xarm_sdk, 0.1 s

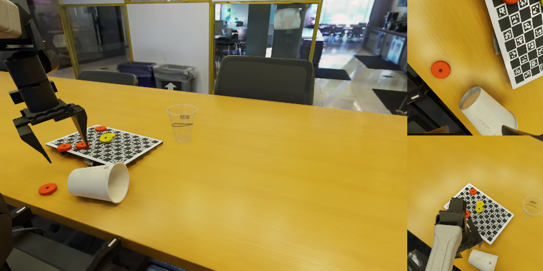R 234 83 115, 10 -10 -99, 88 -45 13, 74. Camera -82 -365 377, 83 34 -45, 38 -93 0
arm.set_servo_cartesian([233.8, 82.5, 114.5, 172.4, 2.7, 62.8])
arm.set_gripper_position(850)

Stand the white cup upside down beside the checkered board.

arm.set_servo_cartesian([238.8, 80.2, 114.4, 176.2, 12.0, 92.7])
arm.set_gripper_position(845)
